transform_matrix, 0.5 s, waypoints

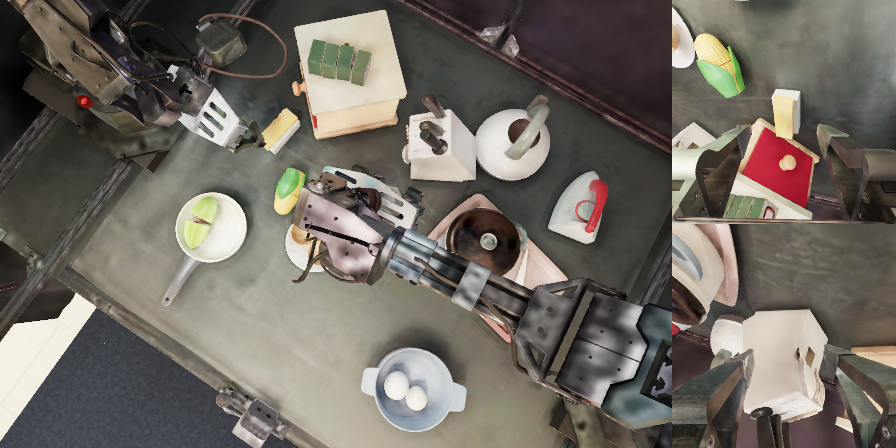R 85 6 88, 53 -33 -78, 1 92 -38, 55. L 42 264 91, 35 -32 -88, 18 94 -27, 62. Camera -101 1 726, 14 9 -99, 53 -84 0
right matrix: -0.849 0.009 0.529 0.085 -0.196 0.923 -0.330 0.006 -0.491 -0.384 -0.782 0.088; gripper: 0.055
left matrix: -0.919 0.184 0.348 0.042 0.067 0.945 -0.321 0.264 -0.388 -0.272 -0.881 0.091; gripper: 0.062

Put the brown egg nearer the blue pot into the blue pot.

right matrix: -0.810 -0.546 0.214 -0.001 -0.577 0.808 -0.121 0.042 -0.107 -0.221 -0.969 0.063; gripper: 0.056
left matrix: -0.919 0.185 0.348 0.041 0.068 0.944 -0.322 0.264 -0.388 -0.272 -0.881 0.091
